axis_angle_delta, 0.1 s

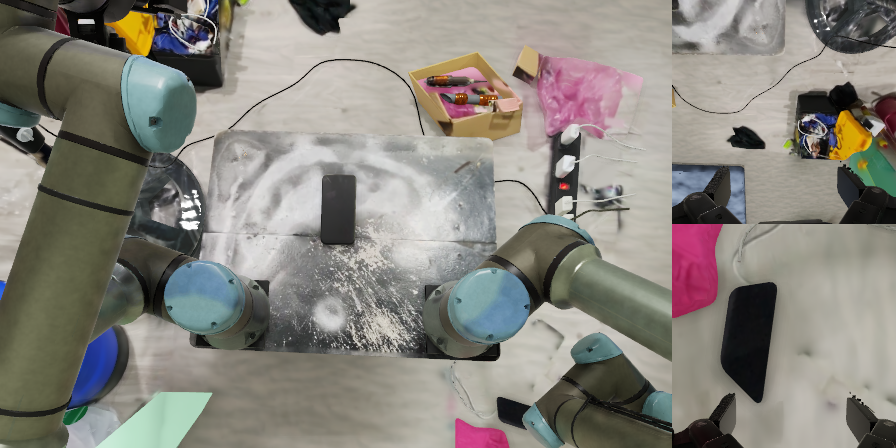R -156 -510 -197, 2 12 -99, 99 -14 0, 88. L 372 293 437, 51 0 -86, 0 100 0, 87. Camera -114 -3 981, 30 3 -95, 3 -100 -2

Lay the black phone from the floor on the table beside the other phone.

right position: -3.0 3.4 -1.9; rotation: 0.02 0.00 -1.00 5.1
left position: 0.0 0.0 0.0
